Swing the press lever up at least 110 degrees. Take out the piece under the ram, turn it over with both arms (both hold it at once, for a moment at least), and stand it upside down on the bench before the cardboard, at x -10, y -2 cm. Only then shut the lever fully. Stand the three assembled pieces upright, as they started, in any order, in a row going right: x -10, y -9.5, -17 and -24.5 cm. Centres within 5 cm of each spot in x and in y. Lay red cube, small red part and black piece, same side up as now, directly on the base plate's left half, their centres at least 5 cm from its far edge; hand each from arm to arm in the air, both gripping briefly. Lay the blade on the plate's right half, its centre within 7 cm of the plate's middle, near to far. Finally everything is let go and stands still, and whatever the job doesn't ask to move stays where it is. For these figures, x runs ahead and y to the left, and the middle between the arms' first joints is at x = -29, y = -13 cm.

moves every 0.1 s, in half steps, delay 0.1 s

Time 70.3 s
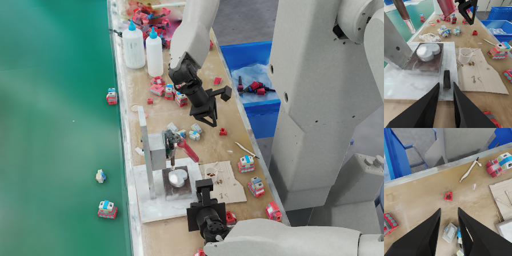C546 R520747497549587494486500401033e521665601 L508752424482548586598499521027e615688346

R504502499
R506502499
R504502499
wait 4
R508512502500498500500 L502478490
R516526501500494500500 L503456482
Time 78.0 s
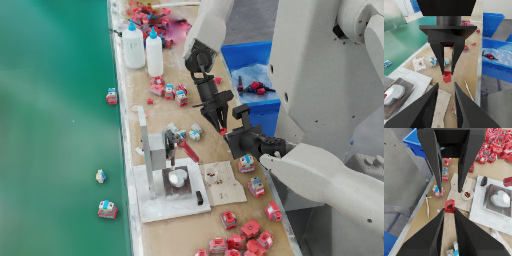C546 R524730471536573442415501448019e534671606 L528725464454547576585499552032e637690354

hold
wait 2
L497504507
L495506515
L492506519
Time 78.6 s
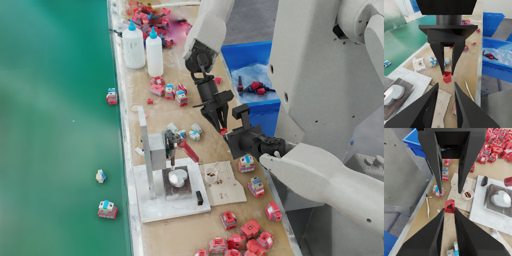C546 R524730471536573442415501448019e534671606 L528726465454547576586500552032e637690355

L493502513502498500500
L492504511
L494506511
L494506511
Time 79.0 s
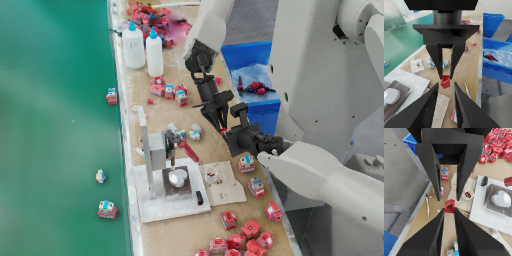C546 R524730471536573442415501448019e534671606 L527727468454546576585499552032e636693358

L492504509
L493502503500500500494
L498500500500500500494
L498498500500498500489
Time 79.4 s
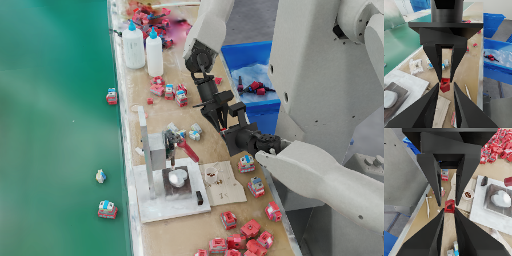C546 R524730471536573442415501448019e534671606 L526728470454546576585499552027e635695359

L500500500500498500489
L500500500500500500489
L500498500500500500491
L500498500500500500494
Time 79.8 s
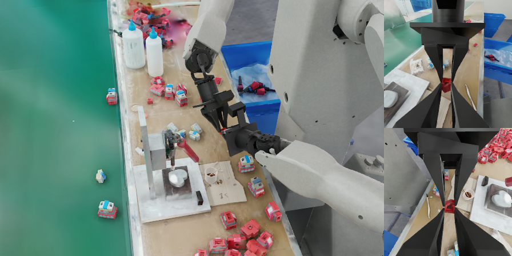C546 R524730471536573443415501447019e534671606 L526728469454547576585499552018e635695360

L500500500500500500494
L500500498500500500504
hold
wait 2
R500498500500502500515
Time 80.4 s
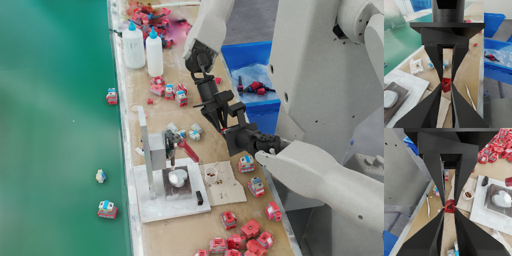C546 R524730471536573443415501447019e534671606 L526728469454547576585499552018e635695360

R500498500500502500515
R500500502500500500510
hold
hold
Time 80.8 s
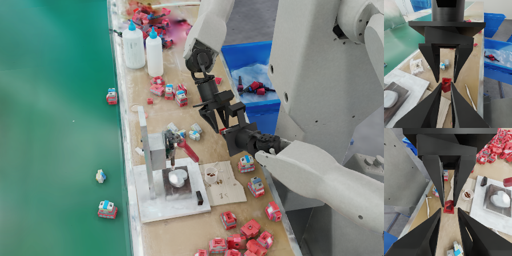C546 R524729471536573442415500448033e534671606 L526728469454547576585499553018e635694359

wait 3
R491484513 L509492485
R482468527 L516484469
R461474545501492504500 L508490447
R443490554505484507500 L496504436
R430498554504484509500 L487510430
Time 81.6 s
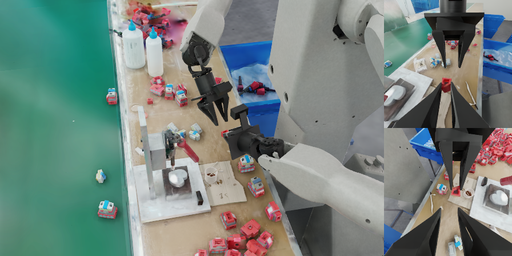C546 R522726477540573444418502443033e534667609 L526725463454546576585499552018e636690354

R451496531502492509500 L494512456
R455502532502490509500 L494514458
R452506539503482507500 L487510451
R435512549506480509500 L482514435
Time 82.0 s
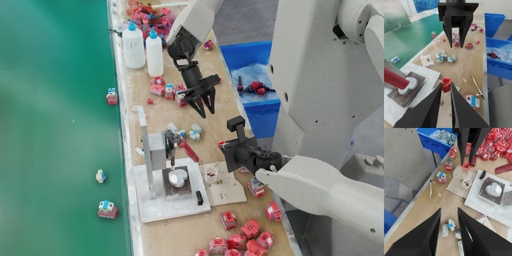C546 R513726484542576450424499435033e532663610 L524726453454546576585499552018e636684348

R447506532504488509500 L484516446
R451504531503488507500 L487516453
R452508539503482507500 L483514450
R437510549504480509500 L477514439498502500500
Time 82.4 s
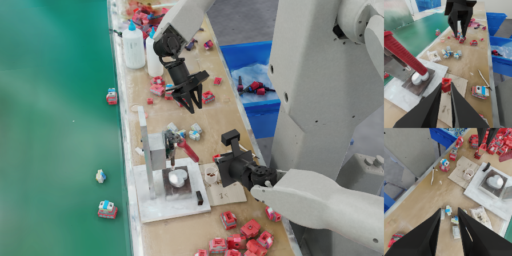C546 R504728492544579457433498426033e530661609 L520728442454546576585499552018e634679344

R451504531502486509500e493504495 L479512449
R453504530503486507500e493506493 L475514460498506500500e486502497
R453510534503482507500 L461514458500510500500e475514501
R448516545505480507500 L446514451500508500500
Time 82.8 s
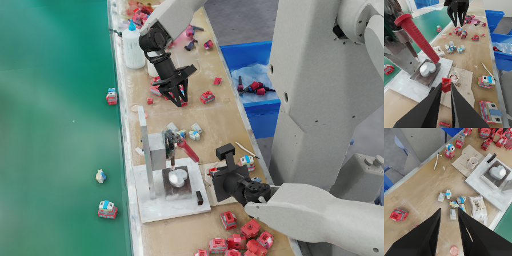C546 R493729500544583465442496418033e528660609 L517732433458548577588498548018e632677341

R457508530503486505500 L455508461
R454502528503486507500 L452506472500508502500
R446504534502480509500 L448510476500514502500
R439506541502478509500 L430516470500514502500
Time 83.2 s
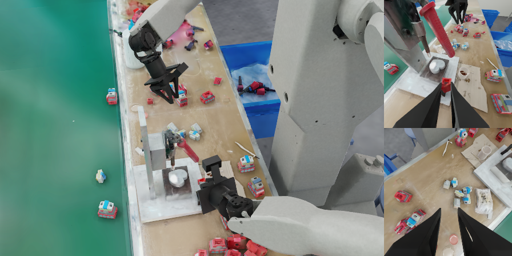C546 R485732509546585473454497411033e526660607 L509735426464548580590498542018e626680342

R451504529503488507500 L443506477499508504500
R454504528503488507500 L443502479499510504500
R450506535503480507500 L442508483500516502500
R439510543504478509500 L429520476498518500500
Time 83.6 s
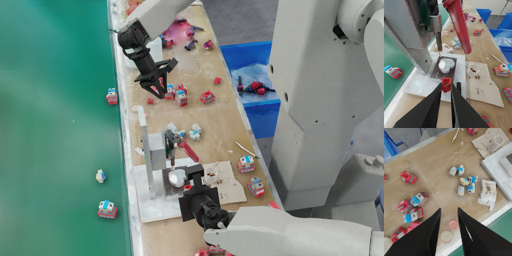C546 R476734516545587480465497406033e523660605 L499737421472548583594498533018e616685344

R454504528503488507500 L438502484499510504500
R458504526503486507500 L449510490501508504500
R450508535503480507500e476482489 L456528494500510502500
R439510543504480509500e470478488 L455546489498510500500
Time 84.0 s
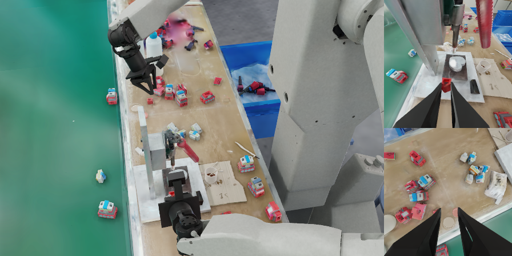C546 R467736524543590488477498403033e520660603 L489741418478548585597499525018e604690347

R447496530502486509500 L467528502502508500500
R455502522500488508500 L477514504
R469520521501488506500 L491516504
R476528520503488505500 L497520504
